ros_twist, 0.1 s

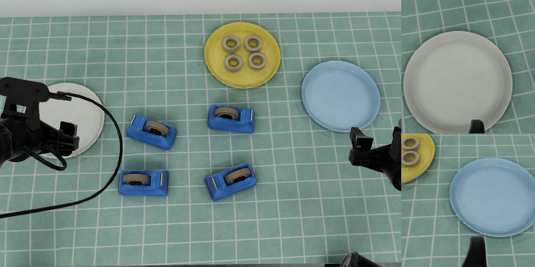R 246 -343 184, 78 -1 -63, -1 -100 0, 72. L 269 236 190, 52 -11 -84, -21 -98 0, 69. Camera -1 0 858, 35 -3 -93, -3 -100 3

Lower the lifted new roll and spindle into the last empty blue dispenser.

right_twist: {linear: {x: 0.000, y: 0.000, z: 0.000}, angular: {x: 0.00, y: 0.00, z: 0.00}}
right_gripper: {position: 0.072}
left_twist: {linear: {x: 0.003, y: 0.004, z: 0.008}, angular: {x: -0.04, y: 0.01, z: -0.01}}
left_gripper: {position: 0.070}
